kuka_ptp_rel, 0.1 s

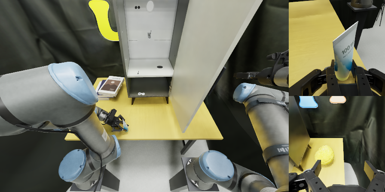R joints -117 -60 -127 -27 113 -15, 375 -541 434, 85 1 -52, 0 -100 -1, 88. L joints -60 -90 -147 -77 53 147, 268 137 42, -17 -80 -57, -98 21 0, 35. Camera -114 -1 759, 71 0 -71, 0 -100 0

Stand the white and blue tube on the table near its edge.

L: PTP_REL {A1 0.01, A2 0.02, A3 0.02, A4 -0.06, A5 -0.01, A6 -0.01}
L: GRIP(7.5)
